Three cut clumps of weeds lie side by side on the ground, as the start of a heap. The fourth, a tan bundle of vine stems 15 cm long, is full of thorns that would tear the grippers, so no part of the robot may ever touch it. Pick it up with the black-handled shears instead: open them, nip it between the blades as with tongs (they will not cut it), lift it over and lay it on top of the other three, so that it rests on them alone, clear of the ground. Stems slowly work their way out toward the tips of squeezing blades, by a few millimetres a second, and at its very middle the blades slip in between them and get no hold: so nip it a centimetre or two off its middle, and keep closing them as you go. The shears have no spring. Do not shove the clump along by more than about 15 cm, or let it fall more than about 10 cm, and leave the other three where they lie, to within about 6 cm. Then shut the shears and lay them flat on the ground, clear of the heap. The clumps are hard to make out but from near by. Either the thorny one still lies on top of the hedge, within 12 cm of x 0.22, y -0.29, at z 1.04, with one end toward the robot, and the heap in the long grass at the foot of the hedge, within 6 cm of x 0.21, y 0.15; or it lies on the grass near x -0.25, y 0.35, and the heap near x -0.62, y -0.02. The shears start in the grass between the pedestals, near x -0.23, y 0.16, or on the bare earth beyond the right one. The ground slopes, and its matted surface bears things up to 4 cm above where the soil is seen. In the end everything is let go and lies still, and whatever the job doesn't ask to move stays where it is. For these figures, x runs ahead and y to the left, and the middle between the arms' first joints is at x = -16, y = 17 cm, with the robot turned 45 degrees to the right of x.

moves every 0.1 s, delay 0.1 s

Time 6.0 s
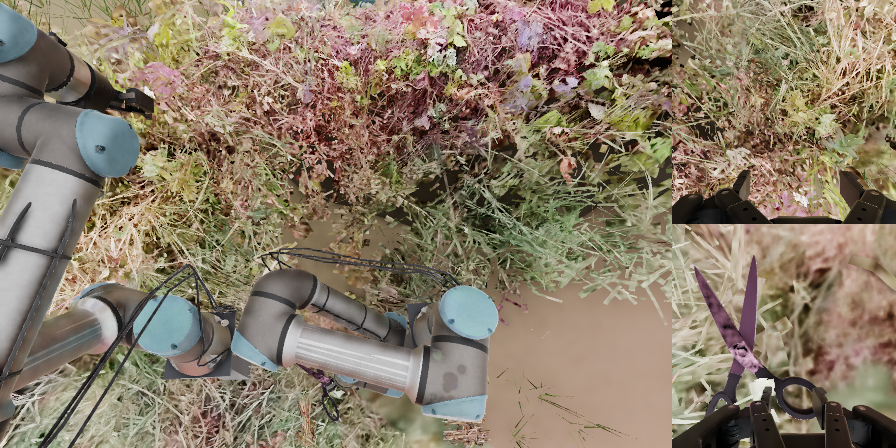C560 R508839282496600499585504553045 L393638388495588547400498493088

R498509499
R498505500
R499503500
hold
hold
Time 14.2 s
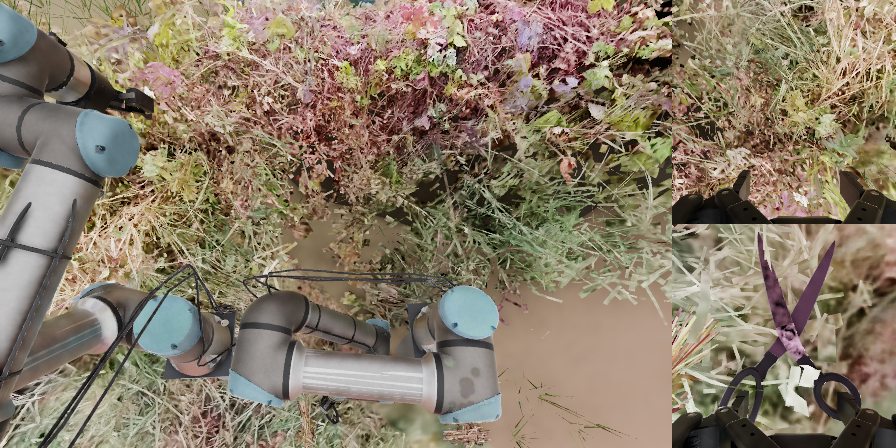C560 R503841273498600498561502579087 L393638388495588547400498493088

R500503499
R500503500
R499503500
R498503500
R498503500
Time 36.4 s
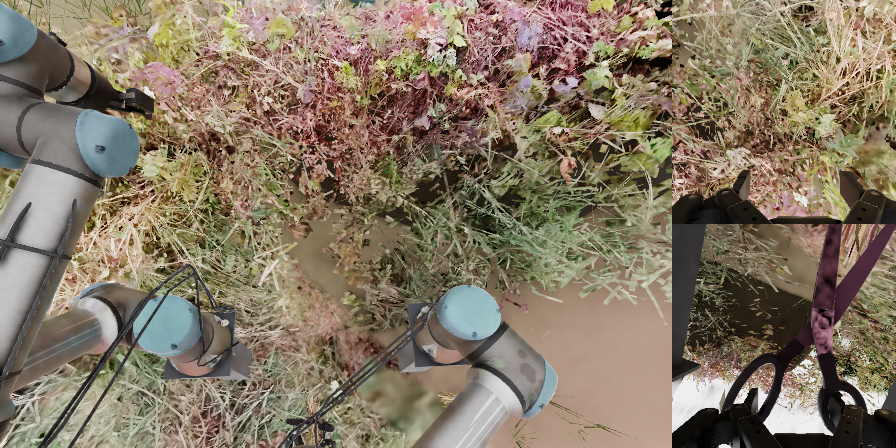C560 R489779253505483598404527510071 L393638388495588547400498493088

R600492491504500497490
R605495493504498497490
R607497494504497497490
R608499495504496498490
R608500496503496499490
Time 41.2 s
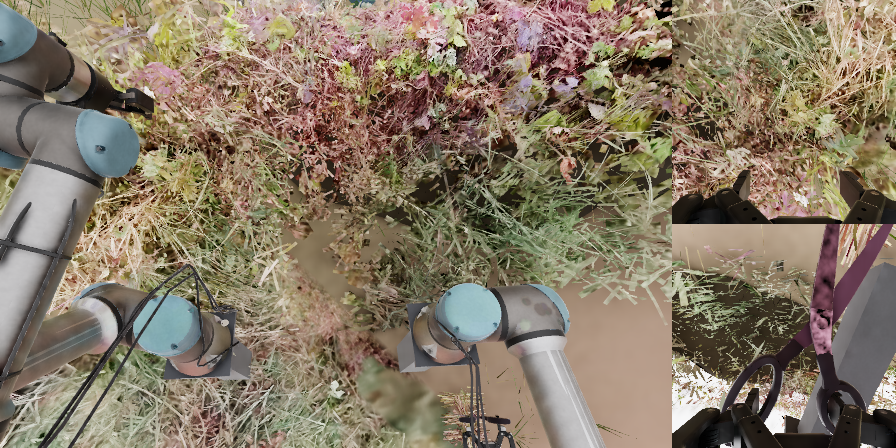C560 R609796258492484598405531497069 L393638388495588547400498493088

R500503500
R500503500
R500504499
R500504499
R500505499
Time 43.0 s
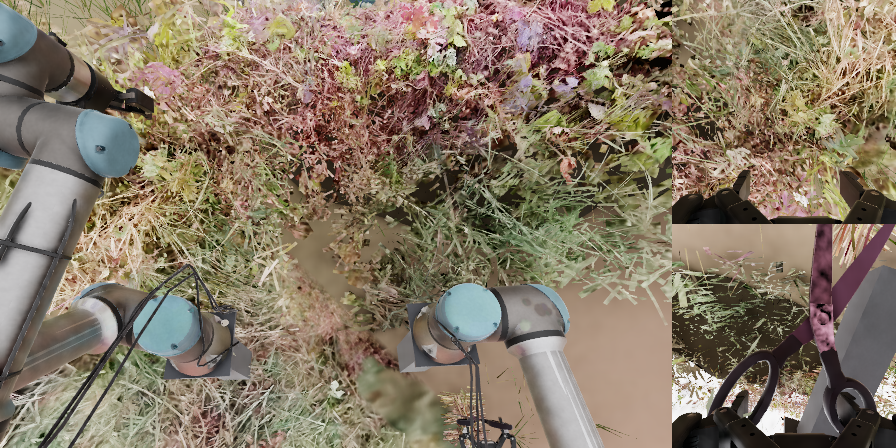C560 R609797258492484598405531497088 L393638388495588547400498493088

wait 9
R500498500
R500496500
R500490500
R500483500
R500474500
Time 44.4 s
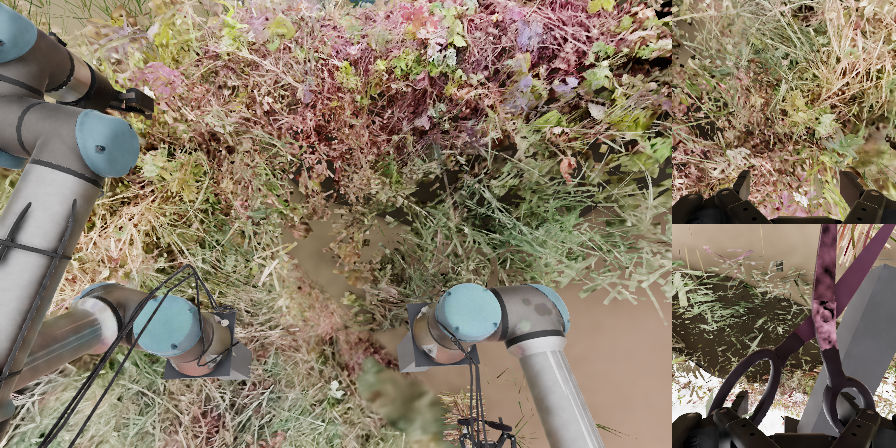C560 R609796258492484598405531497088 L393638388495588547400498493088

R500467500
R500465500
R500466500
R500473499
R500480499
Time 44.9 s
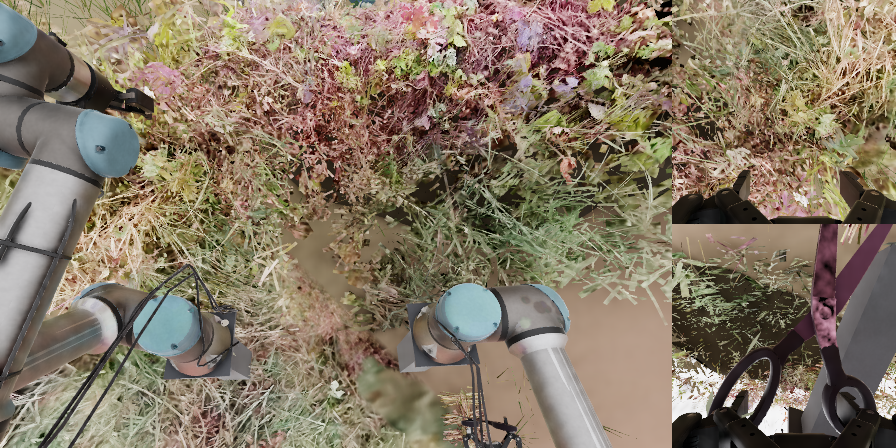C560 R609787258492484598405531497088 L393638388495588547400498493088

R500487499
R500492500
R500496500
R500497500
hold
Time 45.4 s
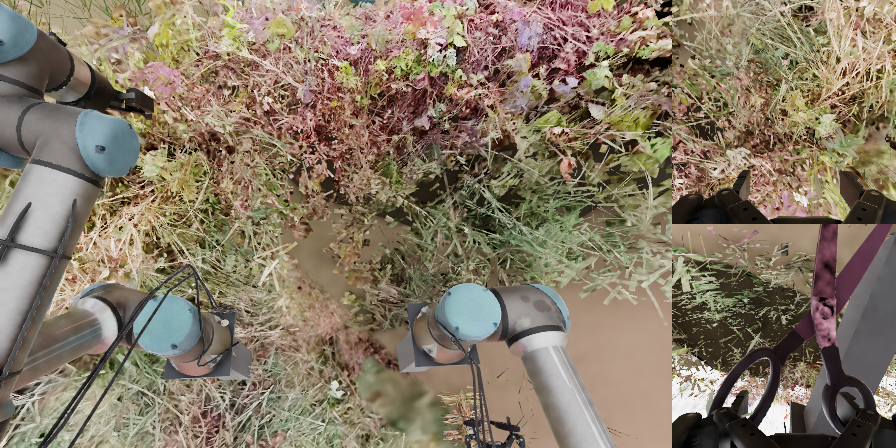C560 R609783258492484598405531497088 L393638388495588547400498493088

hold
hold
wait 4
R500500500500500500460
R500500500500500500460
R500497500500500500460
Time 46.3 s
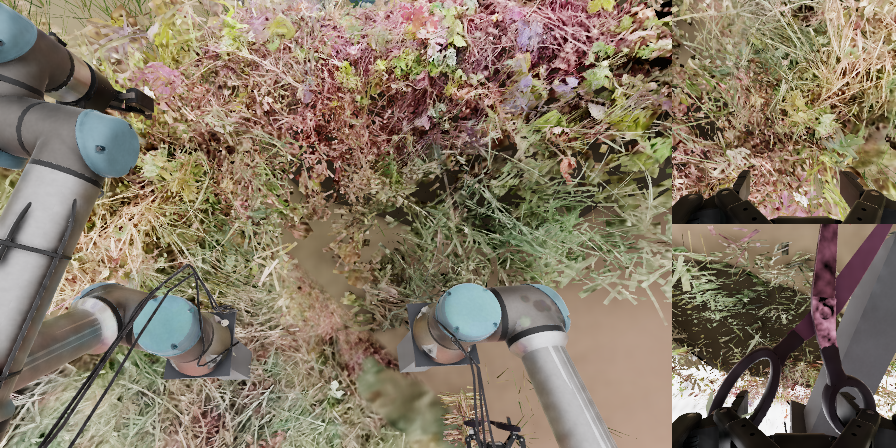C560 R609783258492484598405531497088 L393638388495588547400498493088

R500495500
R500492500500500500460
R501489500500500500460
R500488500500500500460
R499487499499501500460
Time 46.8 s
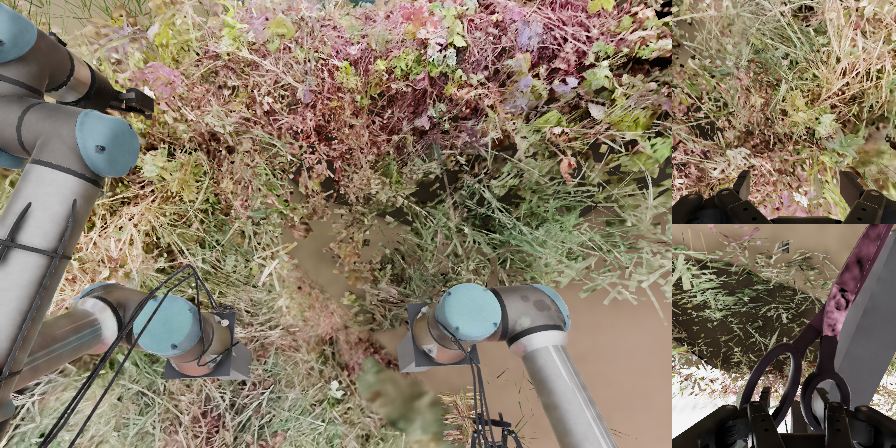C560 R609781258492484598405531497044 L393638388495588547400498493088

R492488498497503503460
R486490497494506505467
R472497496488511511467
R460503495483515515467
R449512496478520520490
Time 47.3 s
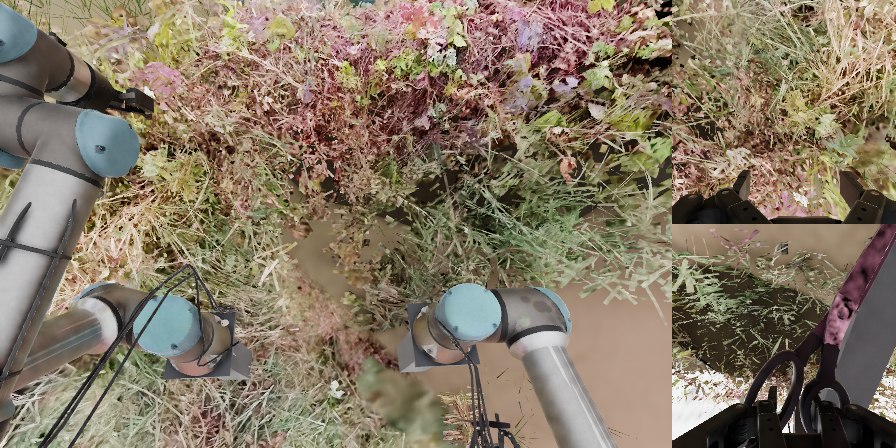C560 R605778258497488599404527501033 L393638388495588547400498493088

R441519497475524524490
R438528499473527527490
R437535500473528528490
R437542501472529530490
R437546500473529530490
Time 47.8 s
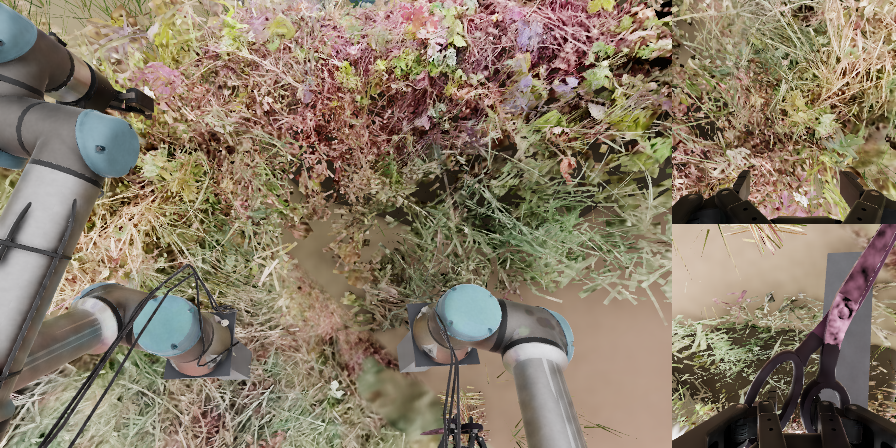C560 R589784256521517596402507520033 L393638388495588547400498493088

R437549500473530531490
R436550499474530531490
R435549498475531531490
R433548498476531531490
R432546498477532531490
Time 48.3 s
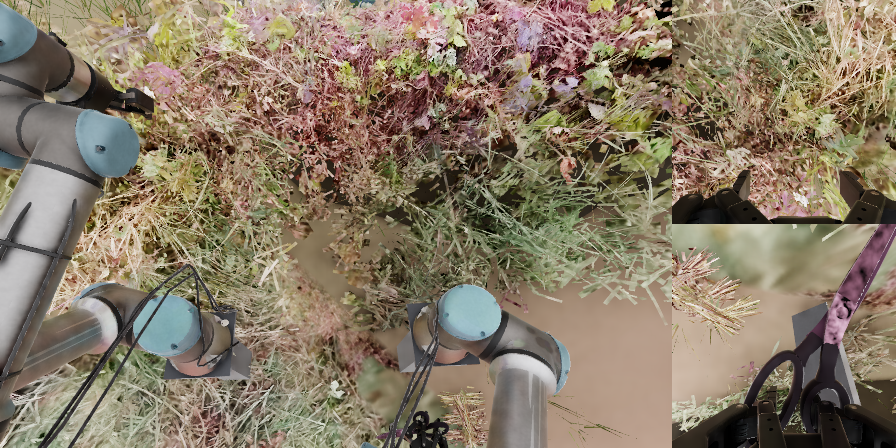C560 R570799255538552577414489550033 L393638388495588547400498493088

R431544499478532531490
R429541500479533531490
R429538502479533531490
R427535502480533532490
R425532503480533532490
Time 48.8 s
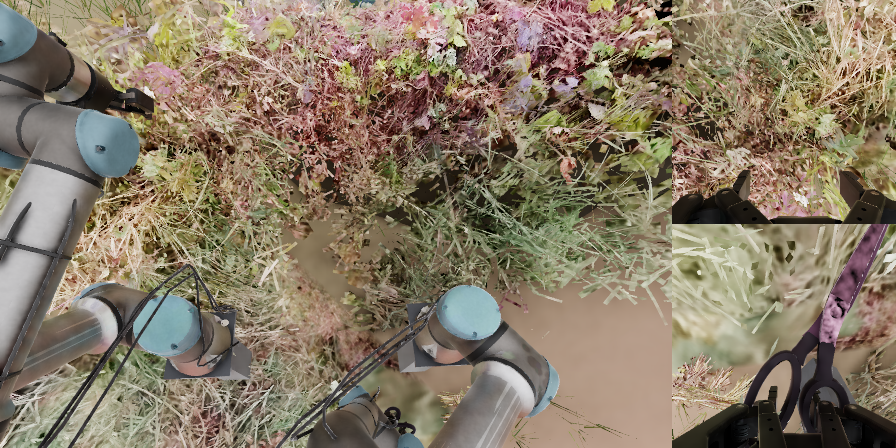C560 R549812254538579547441481579033 L393638388495588547400498493088

R424530504480533532490
R422529505480533532490
R423529507481532531490
R425528508482531530490
R436531509484527526490
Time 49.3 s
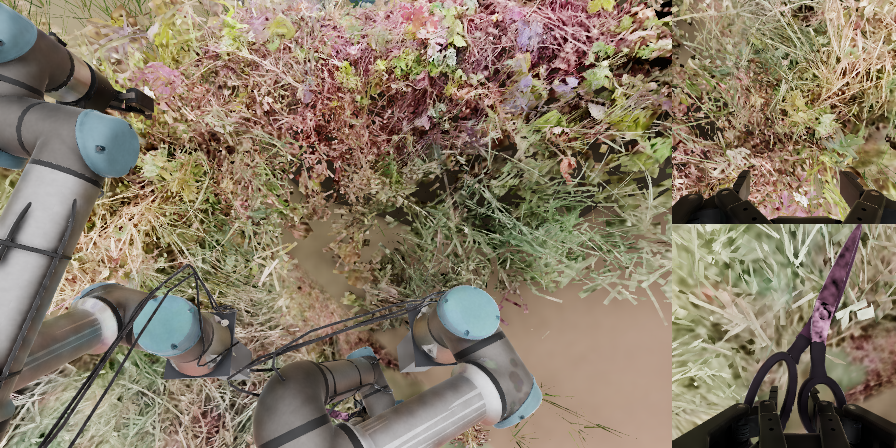C560 R526822254520596517477488597031 L393638388495588547400498493088

R446533510487523522490
R462538508491516516490
R475542506494511510490
R486541504496506506490
R494539502498503503490
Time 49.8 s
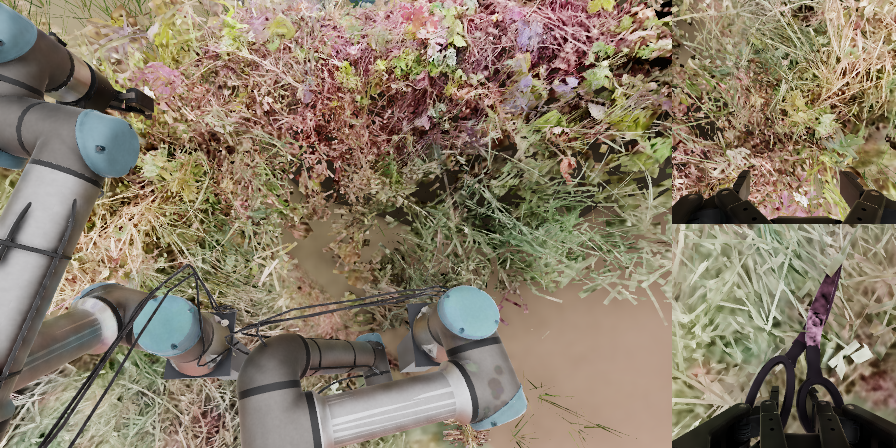C560 R511833256502600502500498600029 L393638388495588547400498493088

R497531501
R499523500
R500515500
R500509500
R501505500
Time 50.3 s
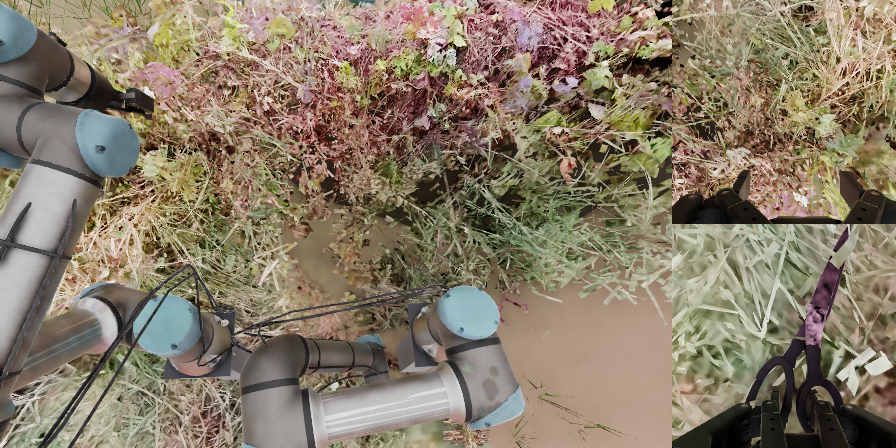C560 R510841256500600500502500600028 L393638388495588547400498493088

R501503500
hold
hold
hold
hold
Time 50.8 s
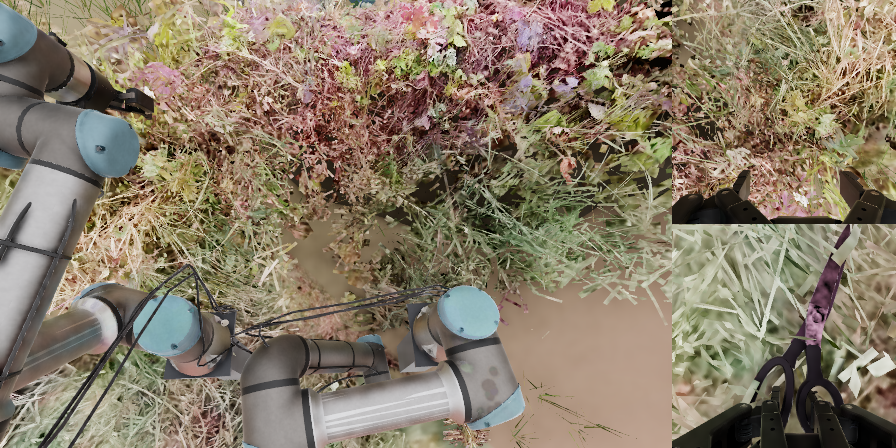C560 R510842256500600500502500600028 L393638388495588547400498493088

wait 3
R500501500
R500502500
R500503500
R500503500
R499504500
R499503500
R500503500
R500503500
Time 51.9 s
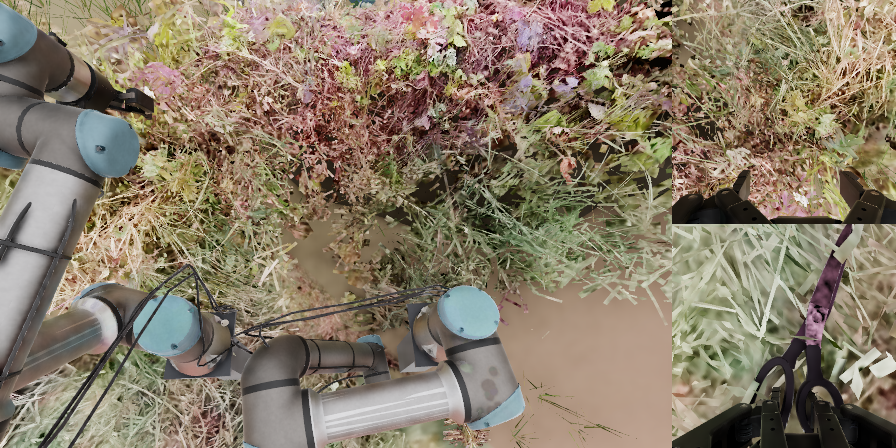C560 R510843256500600500502500600027 L393638388495588547400498493088

R500504500
R500504500
R500503500
R500504500
R500504500
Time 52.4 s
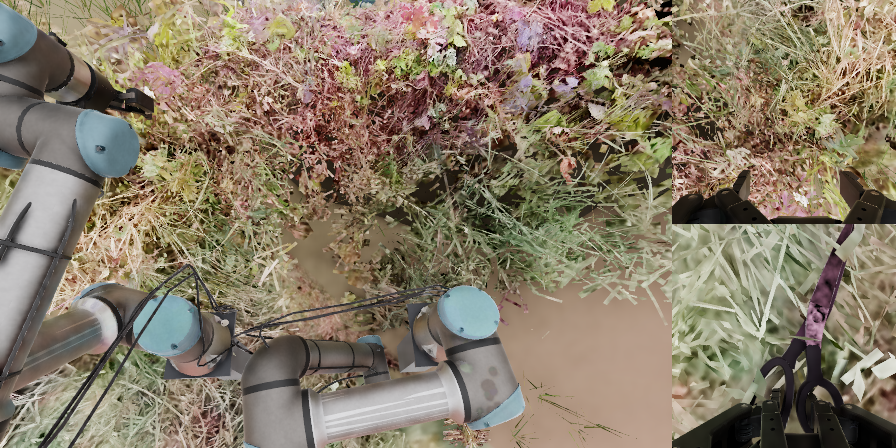C560 R510844256500600500502500600027 L393638388495588547400498493088

R500504500
R500504500
R500504500
R500500500
hold
R500499500
R500498500
R500497500
R500496501
R499496501
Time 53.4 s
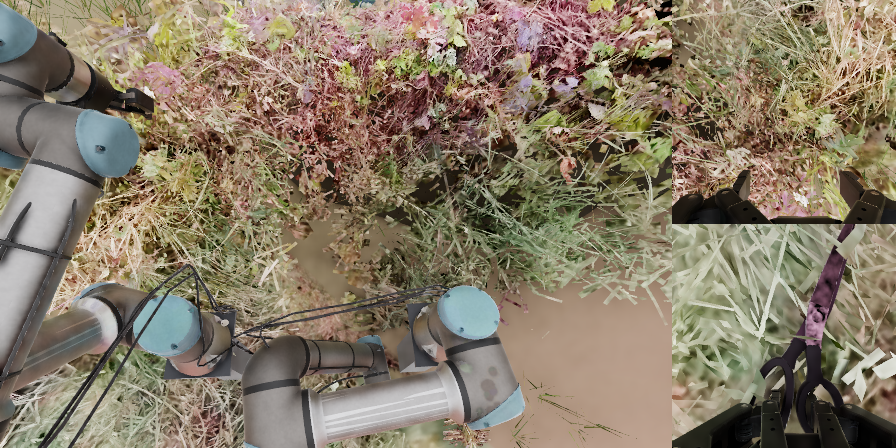C560 R510844256500600500502500600027 L393638388495588547400498493088

R499497501
R498498500
R498499500500500500514
R498499500500500500505
R499499500500500500505
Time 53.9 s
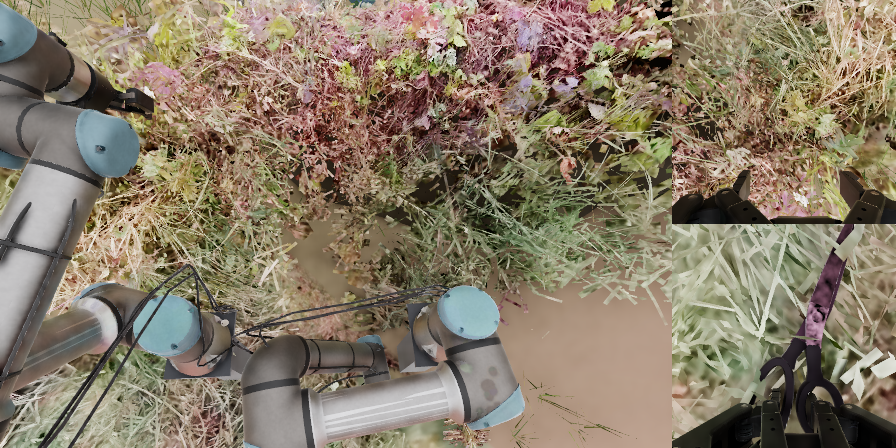C560 R510844256500600500502500600027 L393638388495588547400498493088

R500500500500500500505
hold
hold
hold
hold
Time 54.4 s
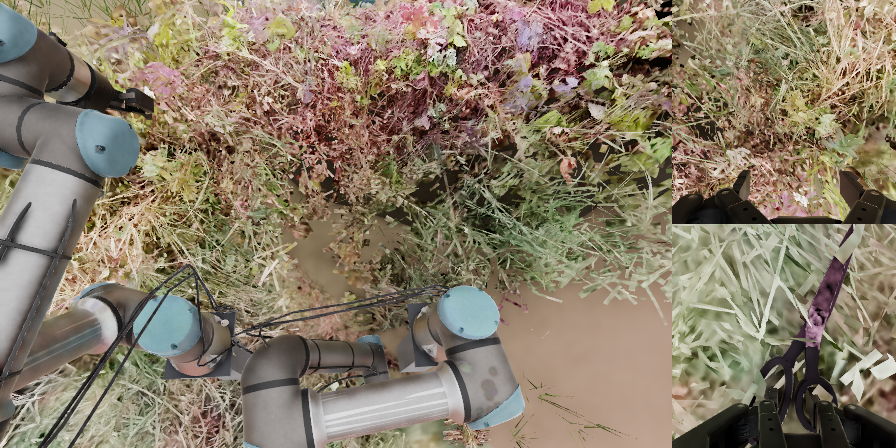C560 R509844256500600500502500600032 L393638388495588547400498493088

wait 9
R499498500
R500497500
R499493500
R499489500
R499481500
R499475500
R500466500
R499459500
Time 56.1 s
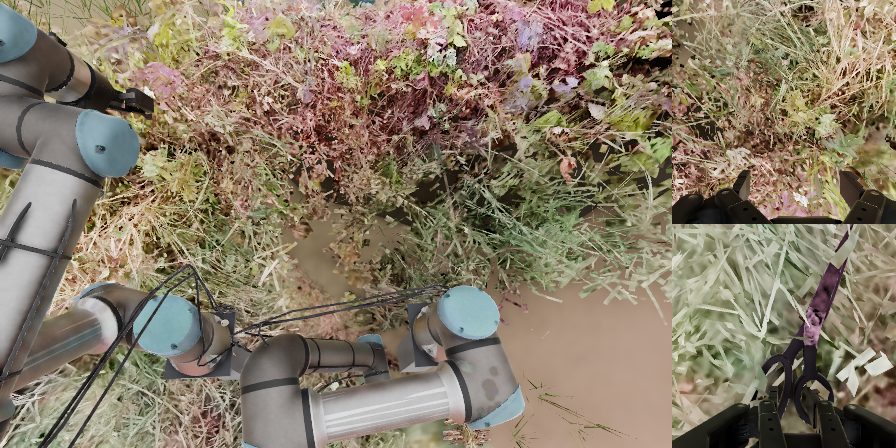C560 R510840256500600500502500600032 L393638388495588547400498493088

R500450500
R500443500
R500444500
R501447500
R501458500500500500540
